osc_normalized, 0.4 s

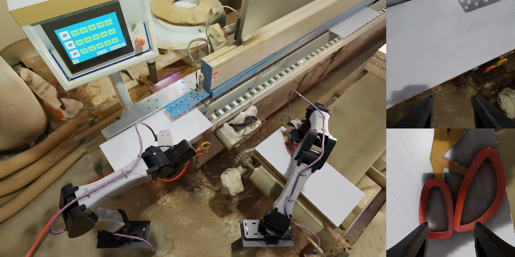R 416 -535 148, -1 0 -100, 27 -96 -1, 41. L 253 108 368, 69 11 -72, 21 -98 5, 36. Camera -137 14 1123, 55 -1 -84, -1 -100 0

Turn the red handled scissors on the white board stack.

[0.002, 0.002, 0.004, -0.001, -0.004, -0.002, 0.11, 0.001, 0.000, -0.002, -0.001, 0.006, -0.001, 0.21]
